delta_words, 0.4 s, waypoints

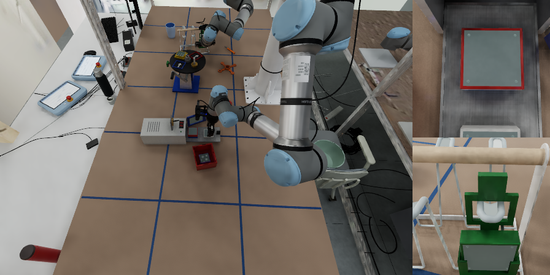R -7 949 1472, -14 71 69, 98 0 20, 86. L 28 994 708, -14 99 0, -1 0 100, 71. Camera 1048, 1 83 55, 100 -1 0

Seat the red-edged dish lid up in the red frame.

R open 1 L left 1 up 25 near 1 open 1
